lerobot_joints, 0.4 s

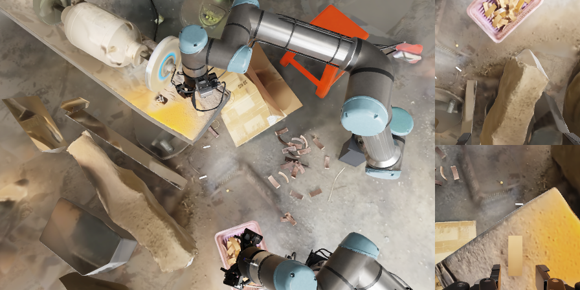R joints 97 -60 54 -83 -85 51, 675 -69 581, -2 8 -100, 70 71 4, 39. L joints 72 -125 112 -102 -83 -16, 376 360 677, 44 0 -90, 0 100 0, 87. Camera 410 376 1716, 11 -26 -96, -92 -40 0
{"right_j1.pos": 96.7, "right_j2.pos": -59.9, "right_j3.pos": 53.6, "right_j4.pos": -82.7, "right_j5.pos": -85.4, "right_j6.pos": 51.2, "right_grip.pos": 44, "left_j1.pos": 72.2, "left_j2.pos": -125.2, "left_j3.pos": 112.1, "left_j4.pos": -102.1, "left_j5.pos": -82.6, "left_j6.pos": -15.8, "left_grip.pos": 100}

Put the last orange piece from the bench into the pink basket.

{"right_j1.pos": 97.2, "right_j2.pos": -59.6, "right_j3.pos": 64.9, "right_j4.pos": -94.5, "right_j5.pos": -85.4, "right_j6.pos": 51.7, "right_grip.pos": 44, "left_j1.pos": 72.2, "left_j2.pos": -125.2, "left_j3.pos": 112.1, "left_j4.pos": -102.1, "left_j5.pos": -82.6, "left_j6.pos": -15.8, "left_grip.pos": 100}
